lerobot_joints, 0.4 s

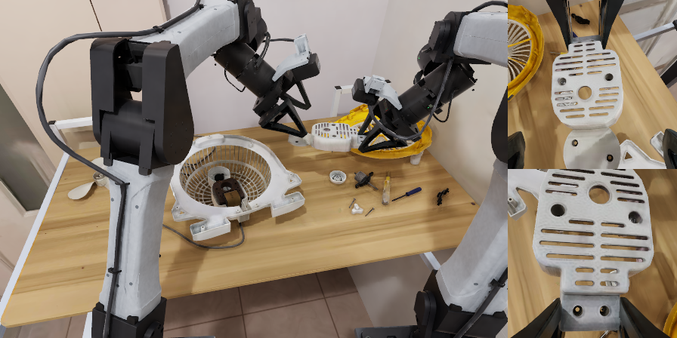R joints -12 99 84 -75 -38 -92, 329 -184 161, 13 61 -78, 98 -18 2, 39. L joints -22 123 121 -80 48 77, 355 -61 207, -19 -73 -66, -97 24 2, 95. Camera -140 38 538, 73 0 -68, -4 -100 -4
{"right_j1.pos": -11.8, "right_j2.pos": 99.4, "right_j3.pos": 83.9, "right_j4.pos": -74.8, "right_j5.pos": -38.3, "right_j6.pos": -92.2, "right_grip.pos": 39, "left_j1.pos": -22.3, "left_j2.pos": 122.7, "left_j3.pos": 121.4, "left_j4.pos": -80.3, "left_j5.pos": 48.2, "left_j6.pos": 77.2, "left_grip.pos": 97}

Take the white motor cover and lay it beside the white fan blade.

{"right_j1.pos": -11.8, "right_j2.pos": 99.9, "right_j3.pos": 83.7, "right_j4.pos": -74.5, "right_j5.pos": -39.5, "right_j6.pos": -91.9, "right_grip.pos": 32, "left_j1.pos": -21.4, "left_j2.pos": 122.3, "left_j3.pos": 119.3, "left_j4.pos": -78.3, "left_j5.pos": 49.1, "left_j6.pos": 78.1, "left_grip.pos": 98}
